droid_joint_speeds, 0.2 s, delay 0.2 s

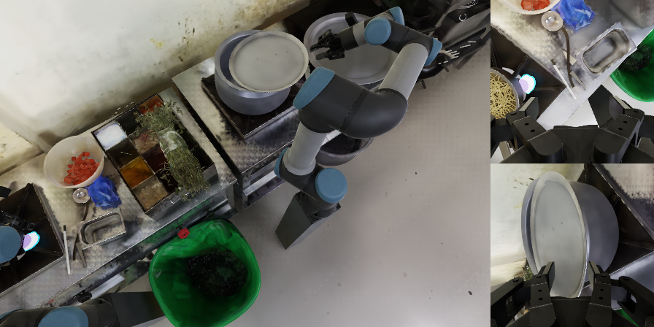R joints -242 -87 99 -75 -46 -38, 464 -695 314, 46 62 -64, -37 -52 -77, 42. L joints -204 -118 117 -90 -91 17, 326 470 320, 1 -2 -100, -66 -75 1, 85. Camera -156 -51 1214, 34 -18 -92, -47 -88 0

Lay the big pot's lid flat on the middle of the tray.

[-0.08, 0.15, 0.06, 0.30, 0.20, -0.42, 0.51, 0.00, 0.00, 0.00, 0.00, 0.00, 0.00, 0.00]
